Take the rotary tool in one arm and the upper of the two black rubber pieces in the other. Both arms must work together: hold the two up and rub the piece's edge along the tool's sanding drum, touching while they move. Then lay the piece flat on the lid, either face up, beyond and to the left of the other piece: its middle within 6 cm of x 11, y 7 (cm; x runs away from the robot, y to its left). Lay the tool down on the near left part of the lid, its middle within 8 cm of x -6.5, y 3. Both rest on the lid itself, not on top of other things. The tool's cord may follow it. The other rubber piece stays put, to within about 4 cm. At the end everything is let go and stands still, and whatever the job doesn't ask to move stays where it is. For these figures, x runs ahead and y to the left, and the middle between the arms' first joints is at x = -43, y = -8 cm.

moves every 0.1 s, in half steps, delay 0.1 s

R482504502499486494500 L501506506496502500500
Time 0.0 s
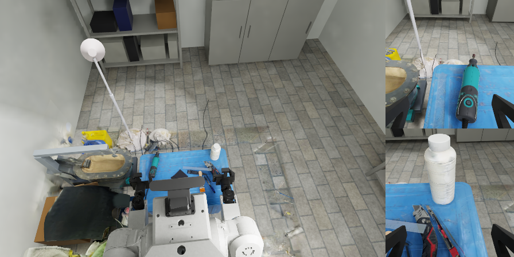C556 R543829396493538592600501507089e551814238 L417823386490534594599499511090e438816229

R461512504495470485500 L503508512490504501500
R453514507494462481500 L506510517488506501500
R459514508494462481500 L506502521490506501500
R459514508494462481500 L504504520490506503500
R455514508494462481500 L506506521490506503500
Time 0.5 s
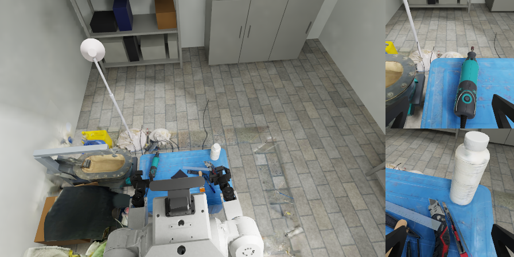C556 R532831397473544586593490534089e566815244 L418827389493543590600500508090e436817233

R459514508496464481500 L506506521490506501500
R459514508496464481500 L504506520490506501500
R459514508494464479500 L504506520488506503500
R461514508494462479500 L504506519488506503500
R463510510496462481500 L504504520490506501500
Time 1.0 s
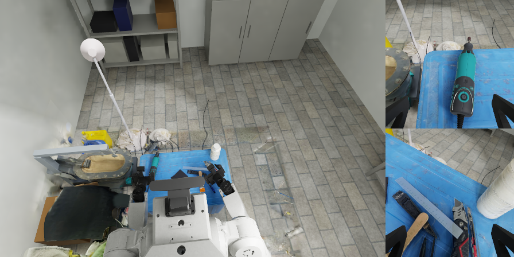C556 R520834399455553572576480562089e583814259 L420830393497552585600501503090e432819240

R465512511496464481500 L502506520490506501500
R463514510496466480500 L502508518490506503500
R463514510496464480500 L504506519490506503500
R465512513494464481500 L504506519488506501500
R468510515496464481500 L502506520488504501500e468506535
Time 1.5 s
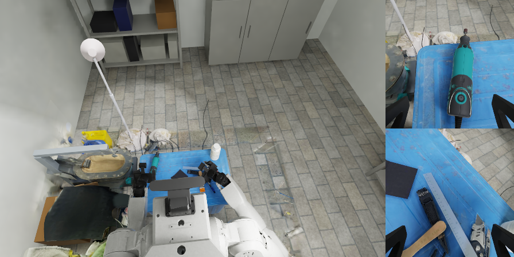C556 R508837399444564552549474583089e595811279 L421833397500561579600501499090e428821247

R468508517498466482500 L502504520490504501500e466504535
R466510515496464481500 L502504520490506503500
R466510515496464481500 L498506520490506503500
R464508517496464481500 L502504520490506503500
R464508517498464480500 L498506518487506505500e324462547
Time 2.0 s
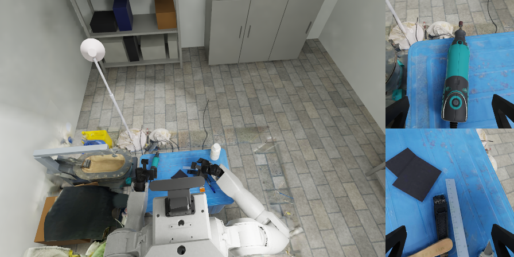C556 R498840401441574532518474595089e599806300 L425836400505567574600498495090e417821255

R462508516496462481500 L488510519485506507500e325454557
R460508516496462481500 L490510521483508506500e338450568
R462508520496462480500 L492512523483508506500e354448574
R460508520496462480500 L487510527483508506500e372448578
R452506517496460481500 L485508527483508506500e392450576
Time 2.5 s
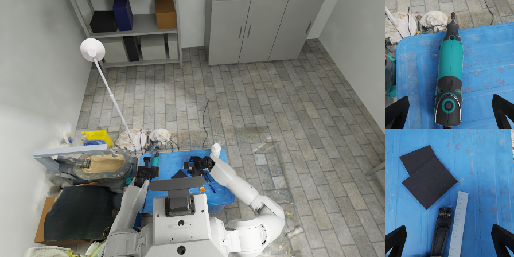C556 R489843402447584511485478596089e595802321 L427840403507575566600498491090e393814264

R452506517496460481500 L483502528487506507500e412454572
R454506518496462483500 L483496530491504507500
R456504518496464483500 L489498527491504505500
R456506514496464483500 L502504522490506501500e452464558
R457508512496464483500 L500502522490506503500e448458559
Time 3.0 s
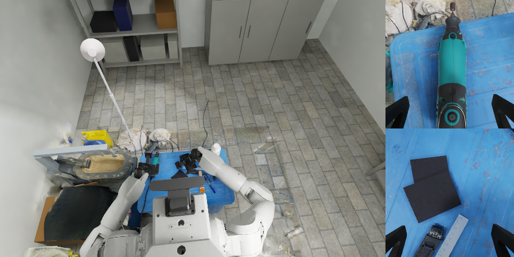C556 R478845404460591491451487586089e583799339 L429844406510583555599497485090e378807278

R457508512496464483500 L481494528491504507500
R467518509496468483500 L481486526
R478524504497472486500 L491488513
R490520501497482492500 L498496502e462466518
R503524492496490496500e498488516 Le454458522
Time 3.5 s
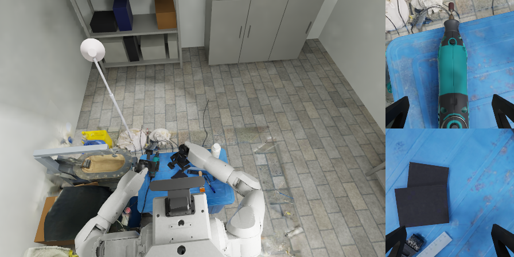C556 R469848406474595480430496571089e571795350 L427845409509585551599499485090e371801287

R513524493498496496500e511488511 L487488505
R519524496498496496500 L476474522508498505500
R516518502 L500496502e466464521
R514520497498498496500 L513510489e457454524
R513522493498496496500 L492500497
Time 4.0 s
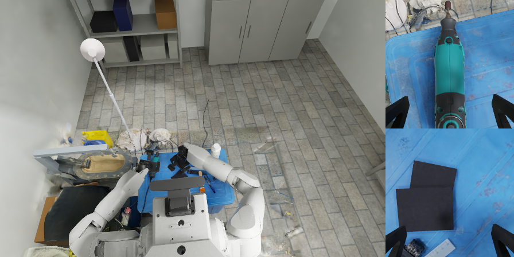C556 R471852404476595479428498569089e571794352 L430847407512586549598497482090e365795290

R513524491498496496500e510492505 L476480518506496505500
R511518495e509490507 Le472464521
R510508499 L511514487e472466517
R512502505 L496506496
R510504503 L485490513
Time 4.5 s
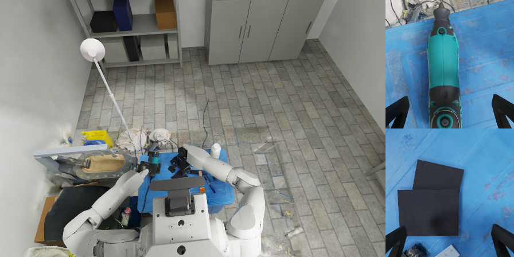C556 R471854403478595478426499568089e571793353 L426844410509585552599500484090e361790293

R508508499 L504502498
R506508497 L509510489
R506506499 L503506494
R506504499 L498502500
hold
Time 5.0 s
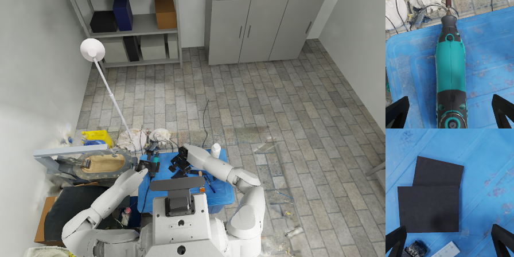C556 R472854404479595478427499568089e572793353 L426844410509585552599500484090e360789293

hold
hold
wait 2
R505510492
R509518487
R514522485
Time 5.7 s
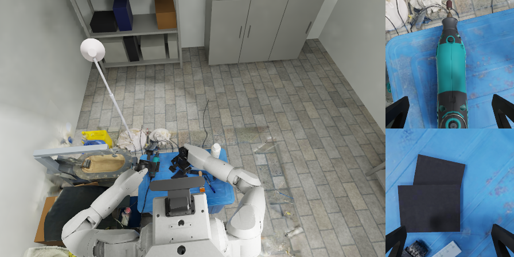C556 R473856403478595478427499568089e572793352 L426843410509585552599500484090e360789293

R513518487
R509512491
R507510493
R507510493
R509512493
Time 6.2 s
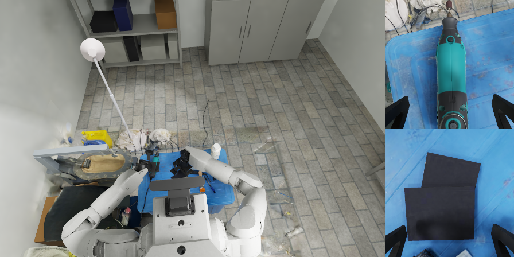C556 R475859401479595478427500568089e574794350 L426844410509585552599500484090e360789293

R507510493
R504506496
Re506494505
Re503492506
hold
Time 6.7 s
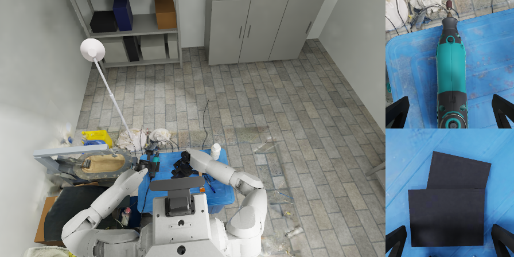C556 R476862398479595477426501568089e575794349 L426844410509585552599500484090e360789293

R499494508
R499494506
hold
hold
hold
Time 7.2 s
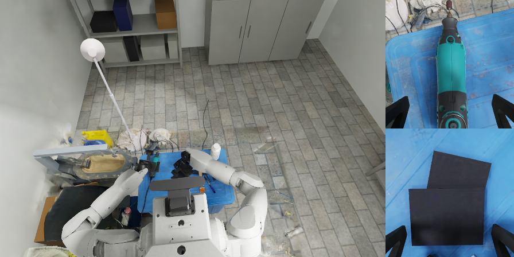C556 R476861400479595478427500568089e576794350 L426844410509585552599500484090e359788294

hold
R502504498
R502508496
R504512496 Le485478511
R502514498 Le481472514
R500514496 L493492505
R500512496 L491488509
R500508496500500500495 L502504496
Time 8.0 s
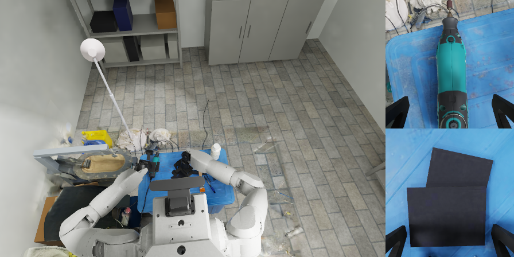C556 R477862400479595478427499568089e576794350 L425842411508584553599500484089e358786295

R500506498500500500495 L507510493e489486507
R500504498500500500491 L502504496e489486507
R500504498500500500491 L496494504
R500504498500500500491 L493492507
R500504498500498500491
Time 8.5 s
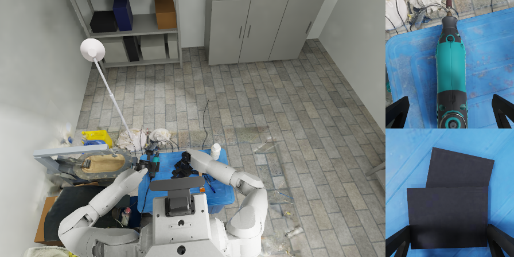C556 R477863400478595478427499568079e576794349 L426843411509585552599500484089e357784296

R500504498500500500495 L505506494
R500502498500500500495 L502504496
R500494498500500500495
R500486498500500500505
R507458493495506508500
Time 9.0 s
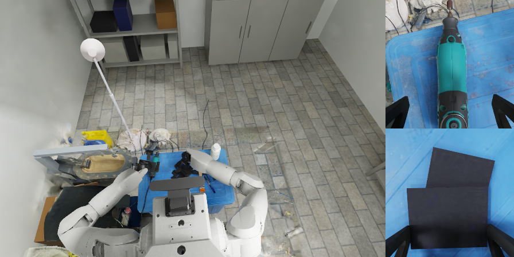C556 R477863399478595478427499568079e578794349 L426843410509585552599500484089e356784296

R511434489492512515500 Le489482511
R519430492492514515500 Le487478513
R529446489490518517500 L495494506
R528454477486520523500 L495490510
R531462467483522526500 L506524501488500501491
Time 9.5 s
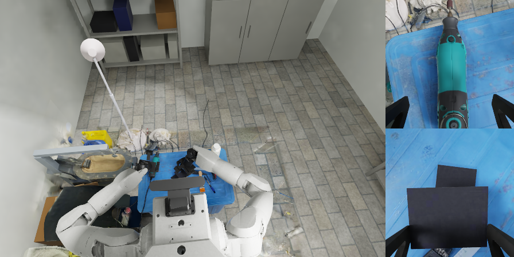C556 R479847397459588475437493577079e587793344 L426842411508585553599500484089e356782299

R537466468485524525500 L508550499476500502491e516500542
R535468469486522523500 L511554511482498502494e519502548
R529470473488518521500 L512536525494500501500
R522474478490514517500 L507526527
R516480481493510513500 L506528517
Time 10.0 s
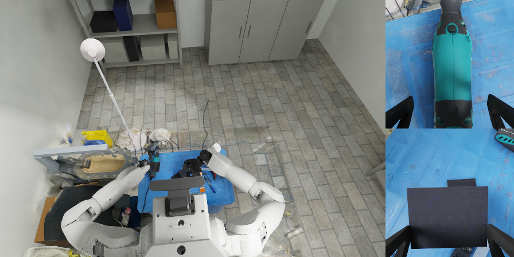C556 R487839391439575476454491588079e599794332 L426853413506590542599500485079e359783305

R512482485493508511500 L507528509e504490524
R509484489495508510500 L509524507e499484526
R507484491497506508500 L503510512
R509486493497504506500 L498502520
R507486495495504506500 L503510512
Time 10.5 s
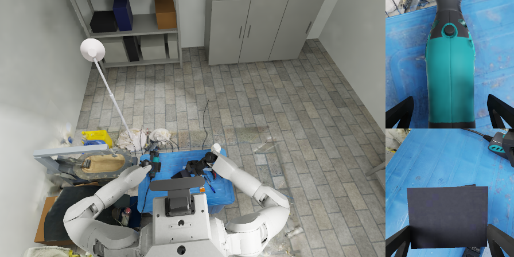C556 R488836388432569476459491591079e604794326 L426858415506591542599501485079e360782308

R507484495495506506500 L507514507
R504486496497506506500 L508514503e500486520
R504492496 L506508503e496484518
R502496498 L501496506
R498494500 L495492510
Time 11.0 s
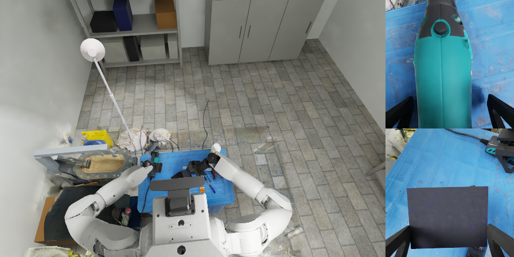C556 R489835388429567477463492592079e606794324 L428861415507591541599499484079e360782310

R498492500 L496498504
R500494500
hold
hold
hold
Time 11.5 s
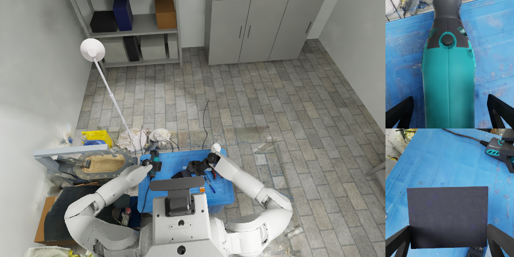C556 R489834387429567477463492592079e606794324 L428861416507590542599500484079e360781311

hold
hold
R498492498498502504500 L500500500498500500460
R496486498497504508500 L500500500498500500460
R494482497497506508500 L502500500500500500465
R497486494495508508500 L502500500500500500481
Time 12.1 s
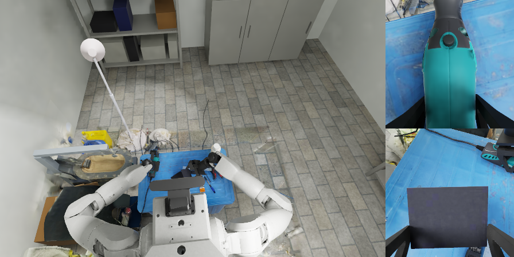C556 R489831388426563479466491593079e606794323 L428861416507591542599500485051e360781311

R495484491495508508500 L502500498500500500481e495486512
R497484494495506508500 L502500498500500500481e493484511
R497484494495506508500 L500486502
R494484495495508508500 L500476500
R497486494495506508500 L503452490507510495490
